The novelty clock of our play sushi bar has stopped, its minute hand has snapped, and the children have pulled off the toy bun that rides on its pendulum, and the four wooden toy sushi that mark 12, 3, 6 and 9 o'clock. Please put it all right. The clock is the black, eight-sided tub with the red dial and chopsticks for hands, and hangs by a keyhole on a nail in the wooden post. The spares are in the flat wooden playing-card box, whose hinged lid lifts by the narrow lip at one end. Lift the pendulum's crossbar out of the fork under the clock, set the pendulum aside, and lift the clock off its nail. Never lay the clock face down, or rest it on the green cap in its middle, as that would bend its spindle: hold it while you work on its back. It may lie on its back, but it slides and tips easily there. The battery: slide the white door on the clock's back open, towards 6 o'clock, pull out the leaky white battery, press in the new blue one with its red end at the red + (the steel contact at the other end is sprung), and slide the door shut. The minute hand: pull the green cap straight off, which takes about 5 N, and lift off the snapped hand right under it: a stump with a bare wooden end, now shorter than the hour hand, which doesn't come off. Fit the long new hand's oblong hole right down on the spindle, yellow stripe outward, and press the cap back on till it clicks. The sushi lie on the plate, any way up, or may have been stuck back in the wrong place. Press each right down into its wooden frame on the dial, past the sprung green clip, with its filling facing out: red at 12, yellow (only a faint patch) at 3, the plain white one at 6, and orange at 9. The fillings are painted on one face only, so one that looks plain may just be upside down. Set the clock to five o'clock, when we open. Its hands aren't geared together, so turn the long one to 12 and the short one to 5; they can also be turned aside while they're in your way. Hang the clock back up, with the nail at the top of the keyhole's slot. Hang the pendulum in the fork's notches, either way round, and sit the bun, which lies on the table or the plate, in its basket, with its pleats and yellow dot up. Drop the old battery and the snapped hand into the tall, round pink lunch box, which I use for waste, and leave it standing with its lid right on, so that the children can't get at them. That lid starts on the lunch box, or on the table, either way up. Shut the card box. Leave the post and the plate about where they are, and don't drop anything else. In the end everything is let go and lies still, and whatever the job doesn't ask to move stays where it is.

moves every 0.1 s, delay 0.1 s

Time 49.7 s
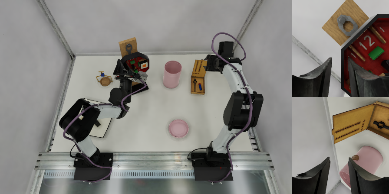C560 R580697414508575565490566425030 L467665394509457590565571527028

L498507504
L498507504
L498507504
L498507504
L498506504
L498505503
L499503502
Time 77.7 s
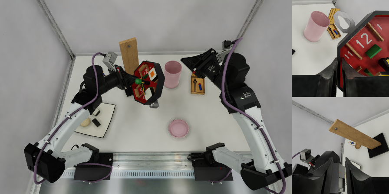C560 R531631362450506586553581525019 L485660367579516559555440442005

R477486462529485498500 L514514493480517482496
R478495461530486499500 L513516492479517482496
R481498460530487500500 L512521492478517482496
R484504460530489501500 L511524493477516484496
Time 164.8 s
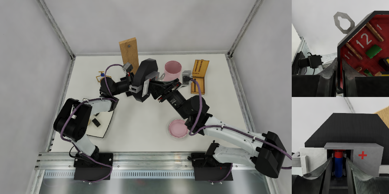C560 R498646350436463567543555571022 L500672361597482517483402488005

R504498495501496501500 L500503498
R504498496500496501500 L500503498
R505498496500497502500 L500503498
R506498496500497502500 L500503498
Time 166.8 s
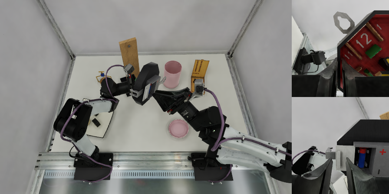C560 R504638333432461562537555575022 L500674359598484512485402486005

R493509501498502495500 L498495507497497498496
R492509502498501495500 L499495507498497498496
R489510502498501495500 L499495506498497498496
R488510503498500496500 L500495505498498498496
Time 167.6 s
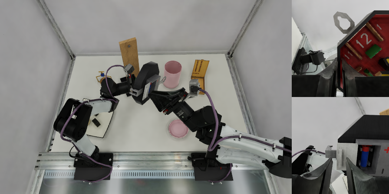C560 R501639333432464564540555573022 L500674359598483513485402487005

R499504500 L500496505
R499504499 L500496505
R499503499 L500496504
R499504499 L500496505
R499504499 L500496504
R499504499 L500496504
R498504500 L500496504
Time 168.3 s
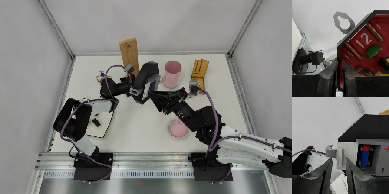C560 R501639333432464564540555573022 L500674359598483513485402488005

R498504500 L500496504
R498504499 L500496504
R499503499 L500496504
R499503499 L500497504
R499503499 L500497503
R499503499 L500498502
R499503499 L500498502
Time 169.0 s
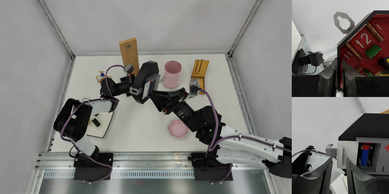C560 R501639333432464564540555573022 L500674360597483514484402488005

R499503499 L500498502
R499503499 L500499502
R499503499 L500499502
R499504499 L500499502
R499504499 L500499502
R499504499 L500499502
R498504500 L500499502
R499504500 L500499502
R499504500 L500498501
R499504499 L500498501
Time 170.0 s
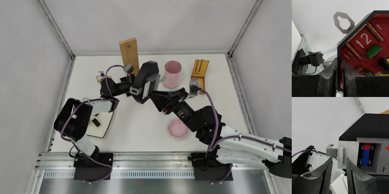C560 R501639333432464564540555573022 L500674360597482514484402488005

R498504500 L500497501
R498504500 L500497501
R499504500 L500497501
R499503499 L500497501
R499503500 L500497501
R499504500 L500497501
R499504500 L500498501
R499504500
R499504500
R499504500
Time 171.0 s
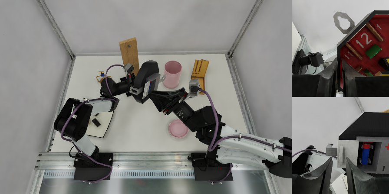C560 R501639333432464564540555573022 L500673360597482514484402488005

R499504500
R499504500
R499504500
R497505502
R494506503
R494506504
R495504503
R497503502
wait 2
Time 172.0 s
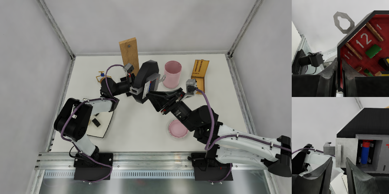C560 R499641334432466565541555573022 L500673360597482514484402488005

hold
hold
hold
hold
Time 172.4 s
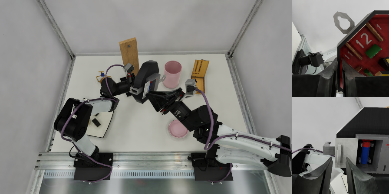C560 R498641334432466565541555573022 L500673360597482514484402488005

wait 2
R497502502
R495503503499500499500
R494503504
R494502505
R493501506
R495499505
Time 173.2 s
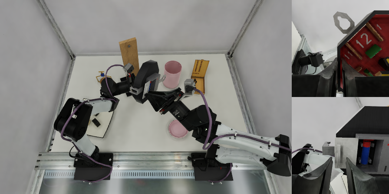C560 R497642335431467565542555572022 L500673360597482514484402488005

R497497503
R498498502
L502500498
L502500498
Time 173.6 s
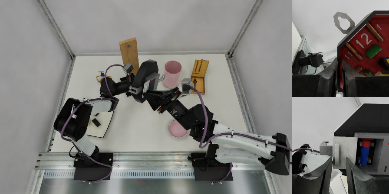C560 R496642336432467565542555572022 L500673361597482515484402488005

L502500498
L502500498
L502500497
L501501497
L501501498
L500501498
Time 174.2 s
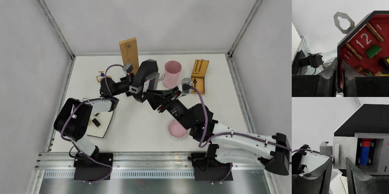C560 R496642336432467565542555572022 L500673361597482516484402489005

L500501498
L500501498
L501501498
R500501500 L501501497
R501502502 L501501497
R501503502 L500501498
R501503501 L500501498
R500504501 L500501497
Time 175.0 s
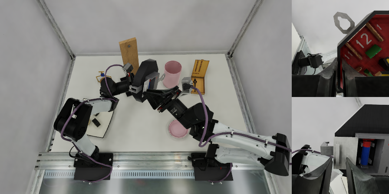C560 R496642336431466565541555572022 L500673361597482516483402489005

R501503501 L501501497
R501504501 L501501497
R501503501 L501501497
R500504501 L501501497
R500504501 L501501497
R501504501 L500501498
R501503501 L500501498
R500504501 L500501498
R501504501 L500501498
R501504501 L500501498
R502506504 L500501498
R504508507 L500501498
R506511510 L500501498
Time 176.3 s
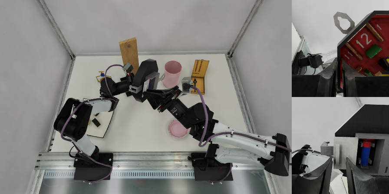C560 R496642337431466564541555573022 L500673361597482516483402489005

R507514512 L500501498
R506518512
R506522512498501497500
R505520510498502497500
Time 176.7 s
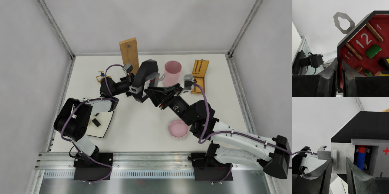C560 R498642340431464563539555574022 L500673361597482516484402488005

R505520510497502497500
R505520509497502497500
R505521510497502498500
R506522511498503498500
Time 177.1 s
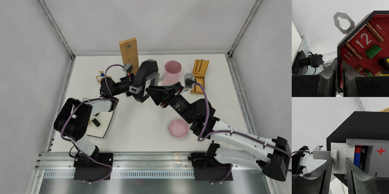C560 R498643341430465562539555574022 L500673361597482516484402488005

R506522511498503498500
R506522512498503497500
R505520510497503497500
R503518507497503497500
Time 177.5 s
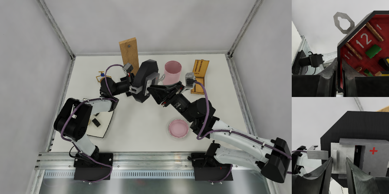C560 R500644343430465562538555574022 L500673361597482516484402488005

R502517506497503497500
R502517506497503497500
R502517506497503497500
R502517506497503497500
R502517506497504497500
R502517506497504497500
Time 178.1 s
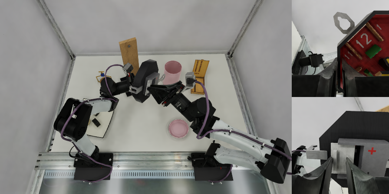C560 R500644343430464562538555574022 L500673361597482516484402488005

R502516505497503497500
R502516505497503497500
R502516505497503497500
R502516505497503497500
R502516505497503497500
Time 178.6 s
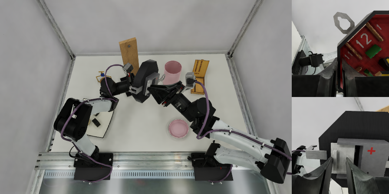C560 R500645343430464562538555574022 L500673361597482515484402487005

R502516505497503497500
R501515505497503497500
R501514505497503497500
R501514505497503497500
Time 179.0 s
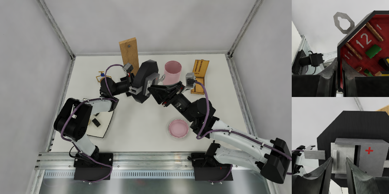C560 R500645343430464562538555574022 L500673361597482515484402487005

R501514504497503497500
R501514505497503497500
R501514505497503497500
R501513504497503497500
R501513504497503497500
R501513504497503497500
R501513504497503497500
R501513504497503497500
R500512504498502497500
R500510502498501497500
R499507501
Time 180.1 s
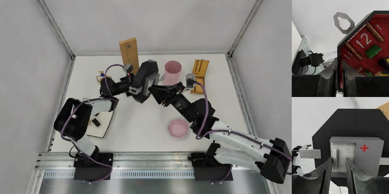C560 R501647344432465564540556573022 L500673361597482515484402487005

R499507500
R499507501
R498507500
R498507500
R499507500
R499507501
R499507501
R498506500
R498507500
R498507500499500498514
R499507501499500498514
R499506501499500498511
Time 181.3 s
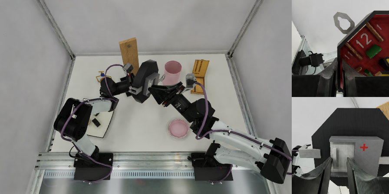C560 R501648345432466565541556572034 L500673361597482515484402487005

R499502500
R499501500
R499501500
R499501500
R499501499
R499501500
R499501500
R499501500
R498501499
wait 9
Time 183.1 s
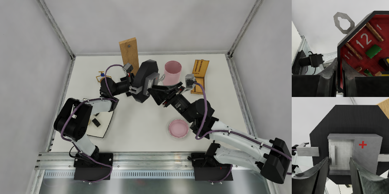C560 R501649345432467565541556572035 L500673361597482516484402488005

hold
L488505500503500503496
R500498500 L476511501505501506496
R500497500 L463516500507502509496
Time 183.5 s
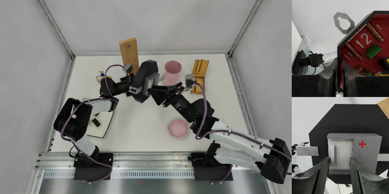C560 R501649345431468565542556571035 L499674361597483515485402488005

R502494499 L454516500510502511496
R503489498503500503500 L451513498512503512496
R504486498504500504500 L454512496513504513496
R504485497504500505500 L457515496511504513496
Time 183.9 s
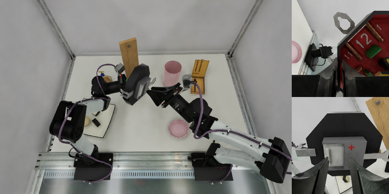C560 R500653345430473566544557570035 L487678361599491512494402480005

R504484497504500505500 L471514497506504510496
R504484497504500505500 L477513498503503508496
R504484497504500505500 L481511500502503507496
R504484497504500505500 L480508501503502507496
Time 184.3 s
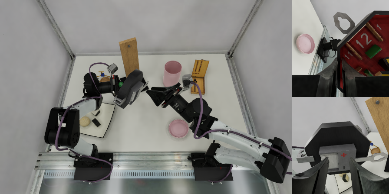C560 R500653345430473566544556570035 L478682360600500509502404473005

R504484497504500505500 L479502502504502506496
R504483497504500505500 L481501500504502505496
R504483497504500506500 L483501497502503505496
R504483497504500506500 L484502495501504504496
